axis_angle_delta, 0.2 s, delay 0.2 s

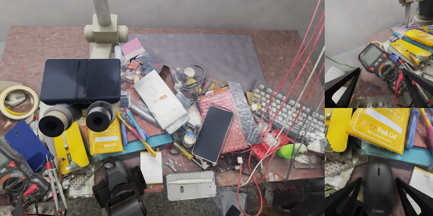R 406 -19 14, 54 21 -82, 35 -94 0, 82. L 378 236 124, 94 1 -33, -11 -94 -33, 99. Camera 353 -79 634, 38 -13 -91, -9 -99 11

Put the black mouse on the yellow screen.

right position: 0.2 -0.1 0.1; rotation: -0.04 -0.99 0.10 0.5; gripper: 6.6
